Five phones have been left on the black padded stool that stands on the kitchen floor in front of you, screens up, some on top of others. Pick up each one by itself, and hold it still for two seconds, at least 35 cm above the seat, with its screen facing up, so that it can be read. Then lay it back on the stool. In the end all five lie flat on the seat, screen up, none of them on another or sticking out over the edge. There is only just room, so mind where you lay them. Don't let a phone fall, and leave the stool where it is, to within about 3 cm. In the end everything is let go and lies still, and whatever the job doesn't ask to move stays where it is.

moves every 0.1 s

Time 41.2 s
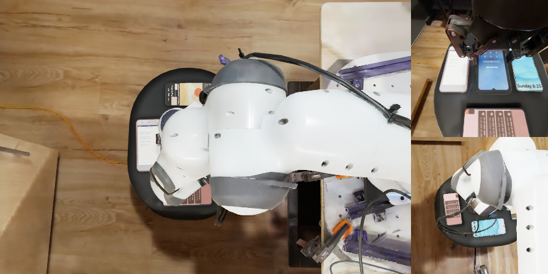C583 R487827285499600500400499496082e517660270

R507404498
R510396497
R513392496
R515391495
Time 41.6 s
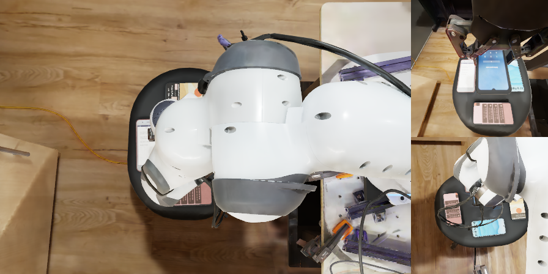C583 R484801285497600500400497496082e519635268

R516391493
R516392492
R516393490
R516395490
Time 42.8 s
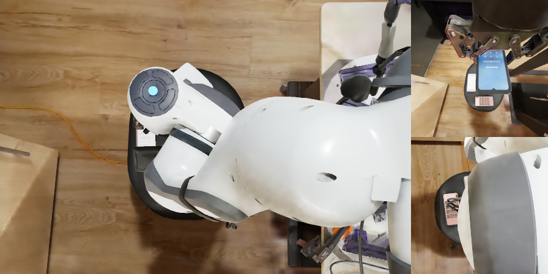C583 R486739285500600501400500496082e551586253

R505489494
R504491494
R503492494
R502491495
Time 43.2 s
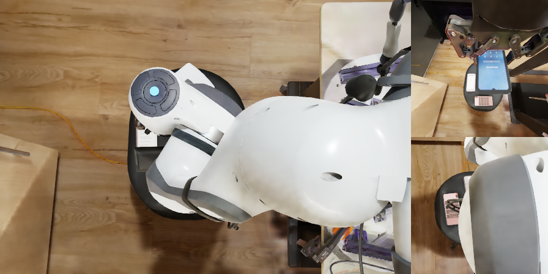C583 R487739284500600501400500497082e552585253

R502491495
R501492495
R501493496
R501496498
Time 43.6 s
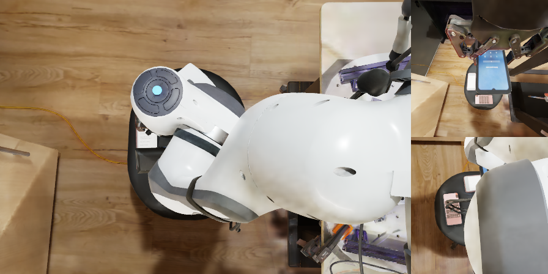C583 R487737283499600500400499496082e554584254

R501498499
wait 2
R499502501
R499502501
R499502501
R499502501
R499502501
R499502501
R499502501
R499502501
R499502501
R499502501
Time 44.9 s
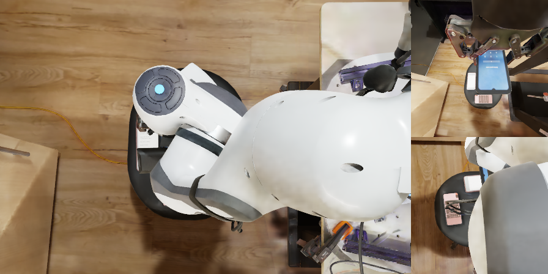C583 R488737283499600500400499496082e555583255

R498501501
R498500500
R497500500
R497500500
R498500500
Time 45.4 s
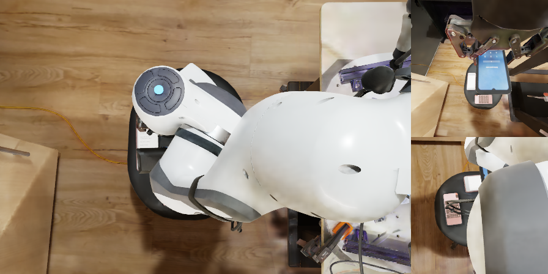C583 R488737283499600500400499496082e554583254

hold
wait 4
R500506500
R500512500
R499530500
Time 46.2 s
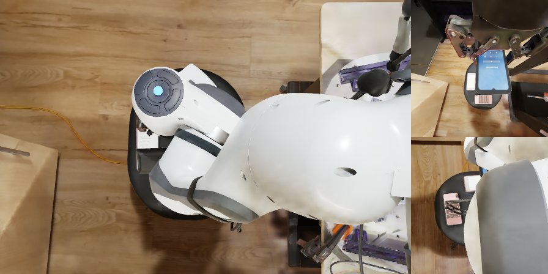C583 R488738283500600500400500497082e553585254

R498545500
R497567502
R497583505
R497594505
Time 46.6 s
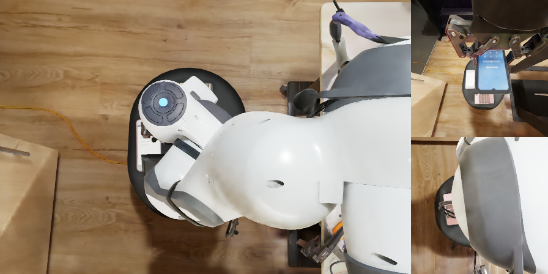C583 R488754281500600499400499498082e541595254

R496600505
R494601505
R493601504
R492601504
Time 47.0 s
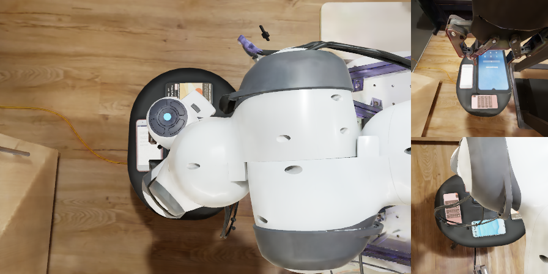C583 R489779281501600500400501497082e526613258

R492600504
R493600504
R494599504
R494587504
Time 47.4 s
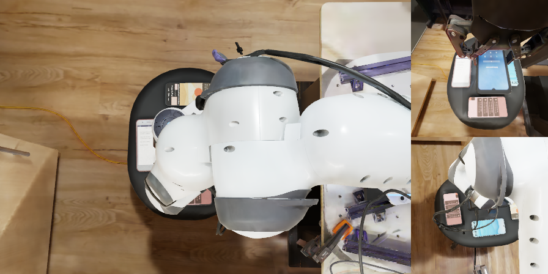C583 R488809281502600499400502497082e517641264

R494575504
R494555504
R493539504501499503490
R493524504
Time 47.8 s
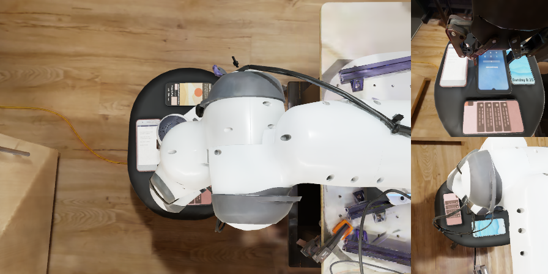C583 R488826281501600499400501498082e517658265

R494515503
R497508503
R499504503
R501502503
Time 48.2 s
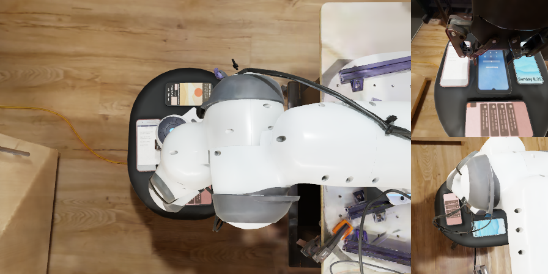C583 R486829281500600499400500498082e517662265

R502501503
R503501503
R504501503
R503501503
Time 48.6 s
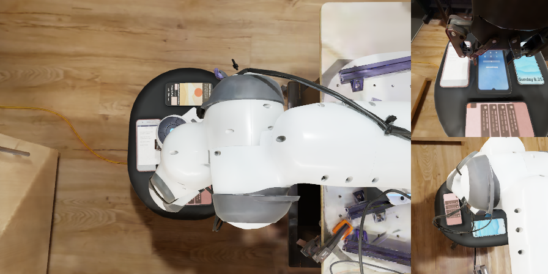C583 R486829281500600500400500498082e517662265

R503500502
R502499501
hold
hold
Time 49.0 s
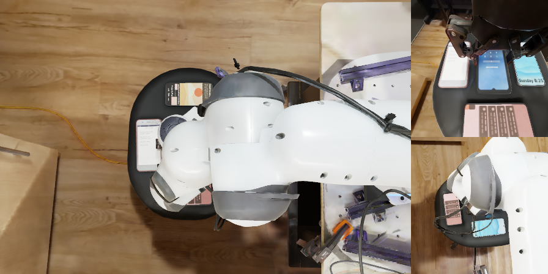C583 R487829282499600500400499497082e517662266

R501498499
R501498499
R501498499
R501498499
R501498500
R501498500
R501498500
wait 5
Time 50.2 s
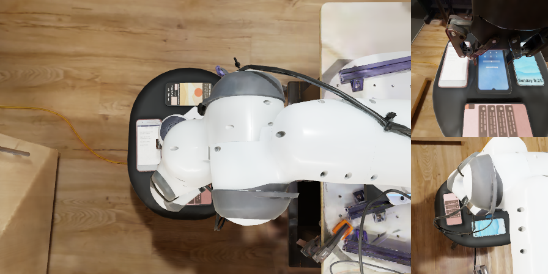C583 R487829282499600500400499497082e517662266

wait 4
R500504500
R500508500
R500511500
R500514500
R500516500
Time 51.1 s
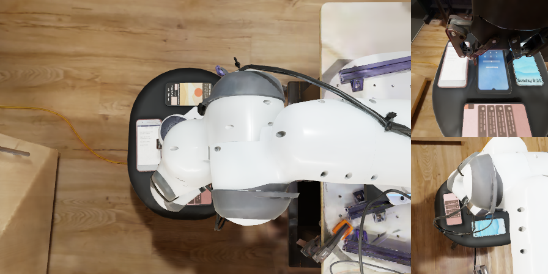C583 R487829282499600500400499497082e517662266

R498517500
R497517500
R495517500
R495515500
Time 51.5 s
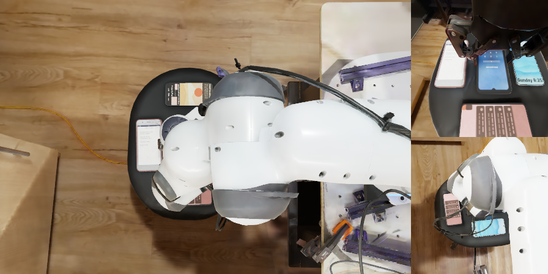C583 R488830282500600500400500497082e518663266

R495513500
R495512500
R495511500
R495511500
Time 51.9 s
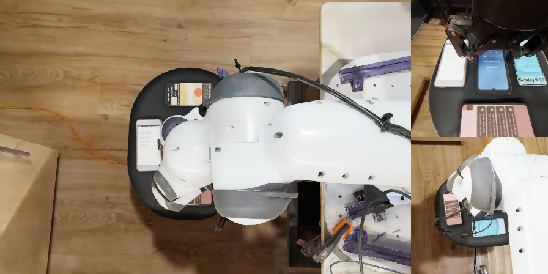C583 R487831282499600500400499497082e518665266

R497510500
R498508500
R499505501
R499502501
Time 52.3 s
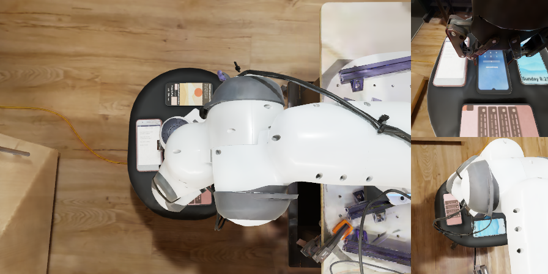C583 R487833281499600500400499496082e518667266

hold
hold
hold
hold
R500501501500501500514
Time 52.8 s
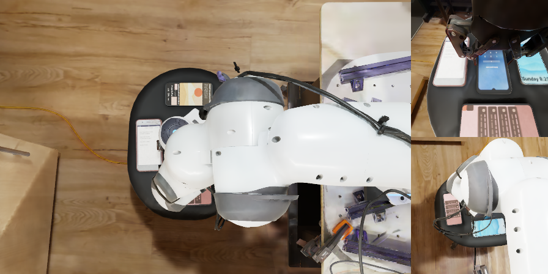C583 R487833281499600500400499496082e518667265

R500501501500501500506
R500501501500501500506
hold
R502495500
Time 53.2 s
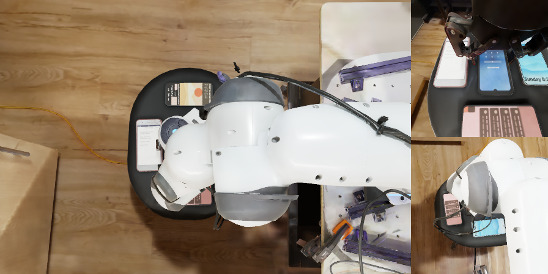C583 R486834282499600500400499497088e518667265

R502488499
R504471499
R507455500
R525442501
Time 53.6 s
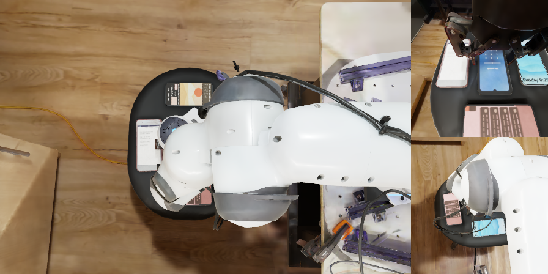C583 R486832282499600500400499497088e518665265

R544435503
R565448503
R579462504
R570476503498498499500
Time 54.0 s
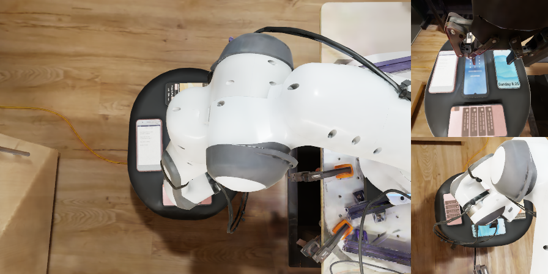C583 R501821284499600502400499501088e518655280

R555486501498498500500
R532490498498497501500
R516493495499496501500e507498520
R506492493500496501500e503496507
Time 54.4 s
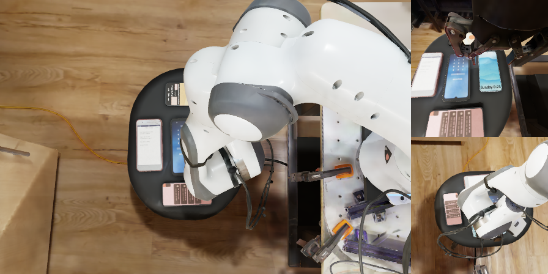C583 R513821286501600499400501502088e522656294

R501491493501496501500
R500490495501497502500
R500490496501497502500
R500490496501497501500e500493502
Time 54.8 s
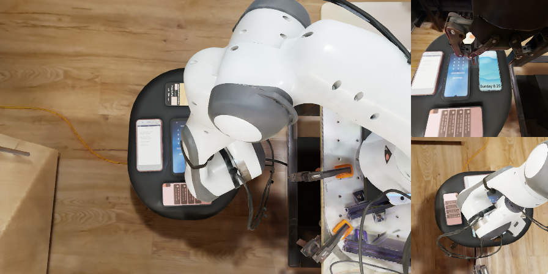C583 R513821286500600499400500500088e522656294

R501490496e500493502
R501491496
R500491498
R500493500
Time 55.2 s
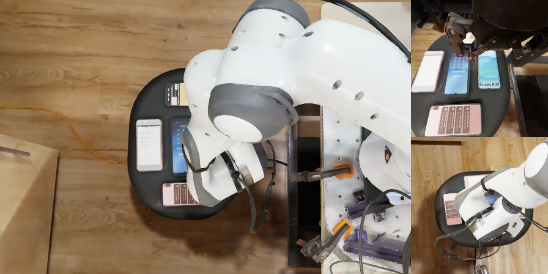C583 R513820284500600500400500499088e522656293

R499494502
R499496502
R500498501
hold
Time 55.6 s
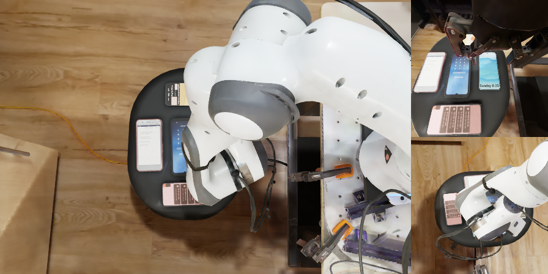C583 R513818285499600501400499498088e522654294

R501501499
R500502498
R500502498
R500502498
R500502499
R500502499
R500502499
R500502500
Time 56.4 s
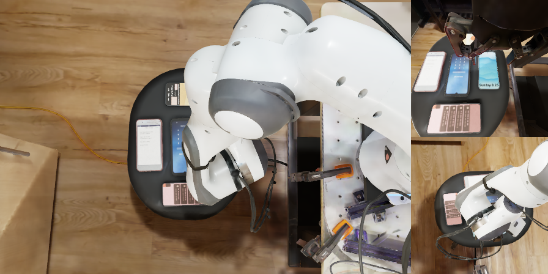C583 R513818284500600500400500498088e522654294

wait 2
R499502501
R499502501
R499505501
R499508501
R499516501
R499523502
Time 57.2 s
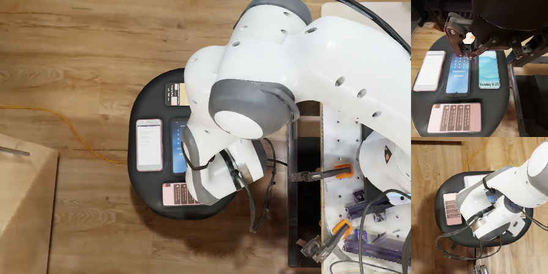C583 R513820284500600499400500498088e522656294

R499529502
R499533503
R499531503
R499528503
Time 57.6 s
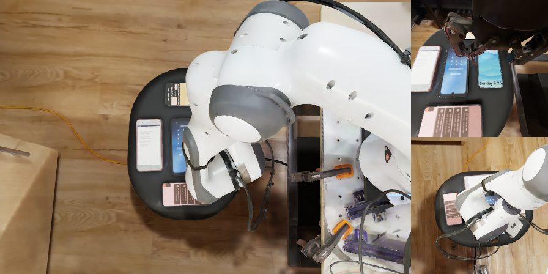C583 R513826284500600498400500499088e522661294

R499523503
R498519503
R498515503
R498512503
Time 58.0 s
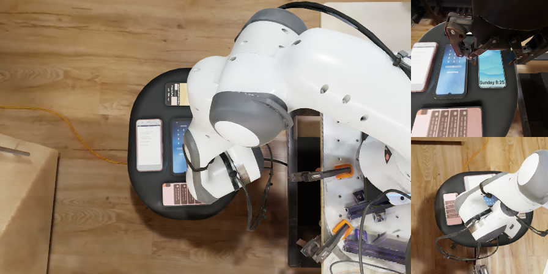C583 R513830284500600499400500499088e523665293

R499509503
R500507503
R500506503
R500505503
